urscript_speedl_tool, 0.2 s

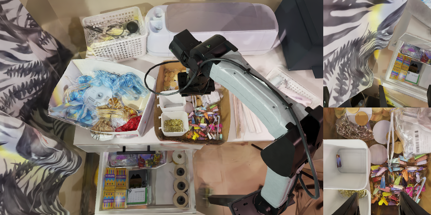R 100 608 314, 1 99 15, 100 -2 9, 41. L -392 459 -16, -18 88 44, 92 0 39, 98. Camera 776, 0 92 39, 100 0 0

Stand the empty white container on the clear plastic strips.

speedl(in_tool([0.005, -0.026, 0.042, 0.01, 0.00, 0.01]), a=5) # right
rq_move(150) # right
speedl(in_tool([0.000, 0.000, 0.000, 0.00, 0.00, 0.00]), a=5) # left
rq_move(0) # left
